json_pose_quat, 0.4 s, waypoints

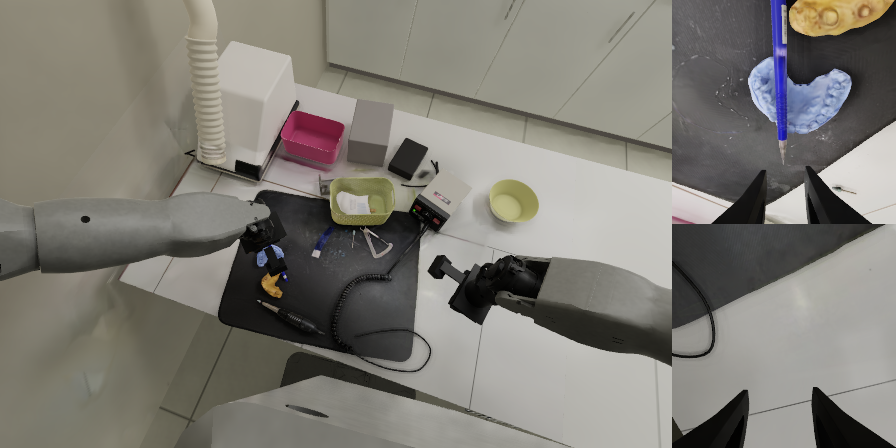R 352 -166 142, 3 9 -100, 93 -38 0, 40. L 409 314 80, 17 14 -98, -64 76 -1, 24. Base. Head 14 66. Camera 145 72 878, 40 9 -91, 23 -97 1
{"right": {"position": [0.352, -0.166, 0.142], "rotation": [0.029, -0.829, -0.557, -0.039], "gripper": 0.040}, "left": {"position": [0.409, 0.314, 0.080], "rotation": [0.106, -0.342, 0.933, 0.034], "gripper": 0.024}, "base": [0.000, 0.000, 0.000], "head": [0.248, 1.148]}

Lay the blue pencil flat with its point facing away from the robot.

{"right": {"rotation": [0.028, -0.829, -0.557, -0.040]}, "left": {"position": [0.410, 0.311, 0.071], "rotation": [0.118, -0.347, 0.929, 0.043], "gripper": 0.025}}
